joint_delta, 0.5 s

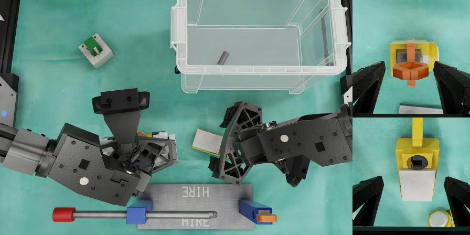R joints 14 11 29 -13 41 -138, -67 -90 57, 9 22 -97, -95 32 -2, 63. L joints -20 18 9 20 73 -125, -72 82 93, 37 3 -93, 12 -99 1, 51. Camera -132 2 687, 19 1 -98, 1 -100 -1

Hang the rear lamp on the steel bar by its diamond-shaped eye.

R498529499487457503500 L492475482489537547494
